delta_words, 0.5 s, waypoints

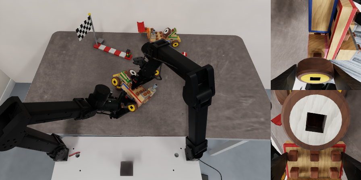R 18 703 451, -47 85 -24, 58 50 65, 77. L -11 717 342, 84 50 21, 43 -85 30, 51. Camera 836, 1 86 52, 100 -1 0

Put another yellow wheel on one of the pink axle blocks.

R right 1 down 1 near 1 tipaway 0 close 41 L right 4 down 1 away 3 tipaway 0 close 41
